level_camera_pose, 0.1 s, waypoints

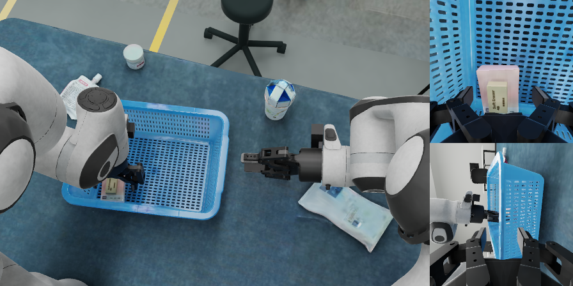R 79 918 371, -97 19 12, 19 98 -2, 44. L -239 1005 349, -9 98 -15, 99 9 -5, 82. Camera 1033, 0 91 42, 100 0 0
R520729343403519512519598498044 L440751337491598485599509495082

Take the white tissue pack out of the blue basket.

R520729343403520512519598497043 L441751337490598484599510497082
